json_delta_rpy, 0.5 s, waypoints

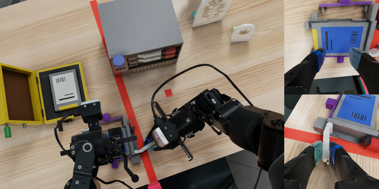R 173 -30 14, -18 84 -51, 98 21 1, 8. L 212 69 62, 9 -2 -100, -14 -99 1, 38. Camera 137 -2 817, 21 -8 -98, -35 -94 0

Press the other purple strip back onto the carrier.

{"right": {"position": {"x": 0.1, "y": -0.1, "z": 0.0}, "rotation": {"roll": 0.0, "pitch": 0.0, "yaw": -0.1}, "grip": 0.00}, "left": {"position": {"x": 54.3, "y": -18.2, "z": 2.4}, "rotation": {"roll": 0.2, "pitch": -1.0, "yaw": 0.1}}}
